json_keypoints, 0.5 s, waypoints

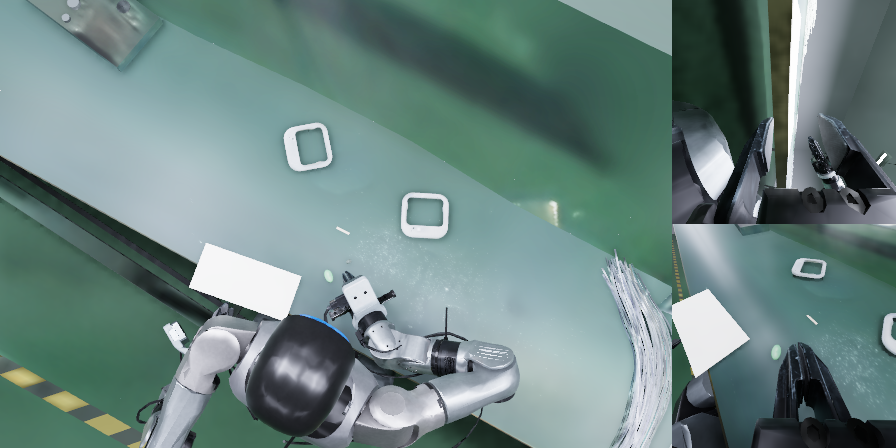R 182 21 62, 48 70 -53, 83 -56 0, 0. L 18 194 11, 98 4 -18, 18 2 98, 45. Camera 93 -3 1277, 14 7 -99, 47 -88 0
{"right": {"points": [124.3, -63.9, 124.8, 173.3, 26.2, 61.7, 189.8, 15.0, 61.7]}, "left": {"points": [-99.5, 188.6, 32.7, 24.2, 194.5, 42.8, 12.6, 193.3, -20.7]}}

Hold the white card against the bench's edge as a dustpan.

{"right": {"points": [124.2, -63.9, 124.8, 173.3, 26.2, 61.7, 189.8, 15.0, 61.7]}, "left": {"points": [-64.8, 170.5, 35.0, 57.6, 189.6, 45.9, 46.2, 187.1, -18.6]}}
